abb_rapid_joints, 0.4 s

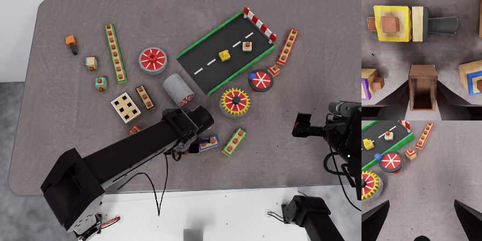R joints -7 46 47 -47 0 0, 245 -334 191, 68 -9 -73, -13 -99 0, 92. L joints -53 110 77 -56 -2 -53, 212 25 28, 1 0 -100, 0 -100 0, 31. Camera 76 32 765, 30 -1 -95, -5 -100 0
T_ROB_R: MoveAbsJ [-7.2,45.7,47.2,-47.2,-0.3,0.1], vmax, fine, tool0;
T_ROB_R: g_MoveTo 91.6;
T_ROB_L: MoveAbsJ [-53.2,110.2,76.6,-55.7,-1.5,-53.2], vmax, fine, tool0;
T_ROB_L: g_MoveTo 30.9;

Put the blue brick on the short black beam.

T_ROB_L: MoveAbsJ [-52.1,109.0,85.0,-65.5,-1.5,-48.8], vmax, fine, tool0;
T_ROB_L: g_MoveTo 0.0;
